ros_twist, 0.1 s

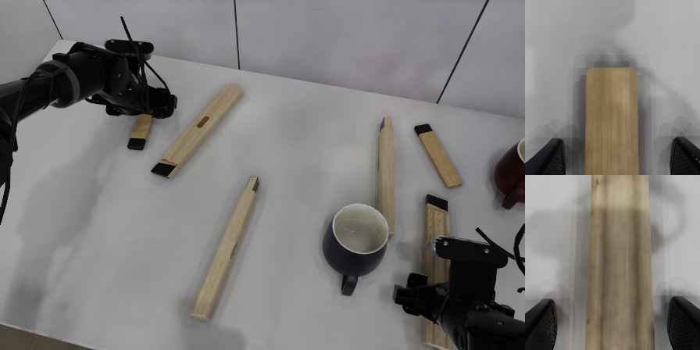R 295 -223 16, 59 2 -80, 5 -100 1, 61. L 515 319 17, 46 6 -89, 15 -99 0, 56. Camera 30 -29 625, 54 14 -83, 25 -97 0

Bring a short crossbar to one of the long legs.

right_twist: {linear: {x: 0.014, y: 0.008, z: -0.022}, angular: {x: 0.00, y: 0.00, z: 0.00}}
right_gripper: {position: 0.060}
left_twist: {linear: {x: 0.012, y: -0.001, z: -0.022}, angular: {x: 0.00, y: 0.00, z: 0.00}}
left_gripper: {position: 0.056}
